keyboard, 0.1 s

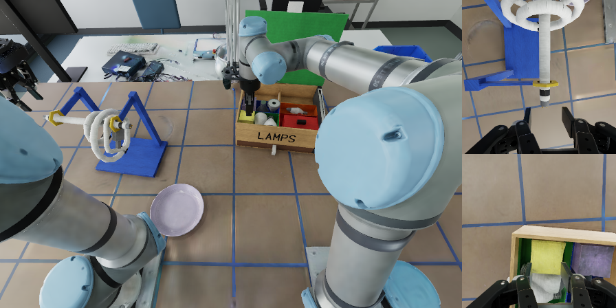R 56 574 592, 1 100 1, 5 -1 100, 44. L -594 397 455, 0 100 0, -15 0 -99, 46. Camera 750, -2 83 55, 100 2 0

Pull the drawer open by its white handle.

R> f1 x6 L> x1
